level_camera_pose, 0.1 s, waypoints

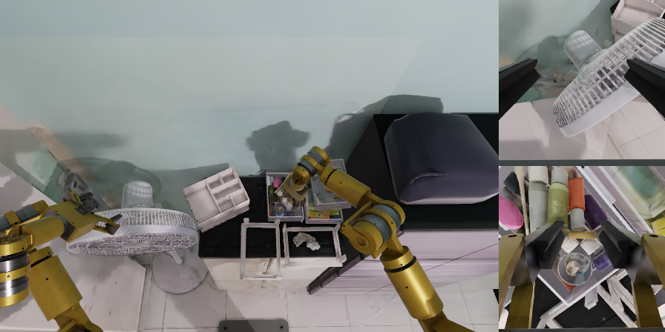R 194 1185 524, 7 97 22, 75 10 -65, 41. L -407 835 339, 0 84 53, 80 32 -50, 91. Camera 1273, 1 87 50, 100 -1 0
R549796381507597522575510435041 L398709335500584553580532450091

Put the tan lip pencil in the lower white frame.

R549798381507597523576510436041 L398709335500585553580532450091
